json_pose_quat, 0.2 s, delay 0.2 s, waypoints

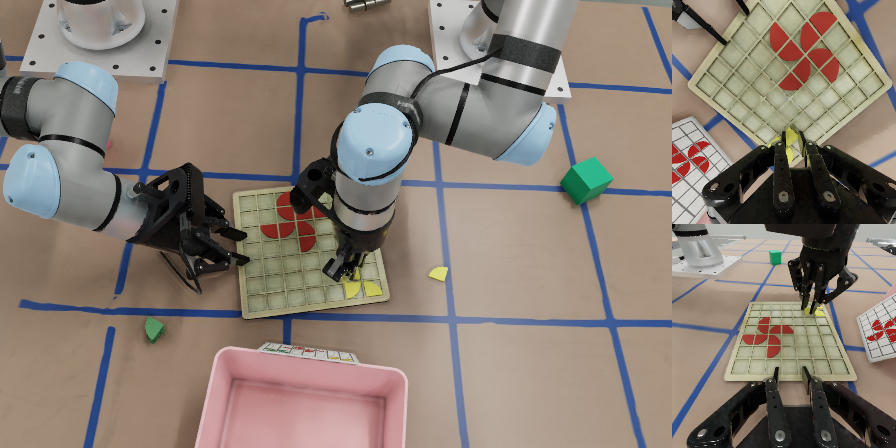R 456 -83 19, -11 70 -70, 99 16 0, 40. L 482 88 23, -1 1 -100, -81 59 1, 23. Camera 866 10 817, -50 6 -87, 0 100 7
{"right": {"position": [0.456, -0.083, 0.019], "rotation": [0.291, -0.599, -0.702, -0.251], "gripper": 0.040}, "left": {"position": [0.482, 0.088, 0.023], "rotation": [0.001, 0.455, -0.890, -0.005], "gripper": 0.023}}

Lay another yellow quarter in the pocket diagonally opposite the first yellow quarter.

{"right": {"rotation": [0.295, -0.600, -0.701, -0.250], "gripper": 0.039}, "left": {"position": [0.482, 0.088, 0.021], "rotation": [0.002, 0.453, -0.891, -0.003], "gripper": 0.000}}
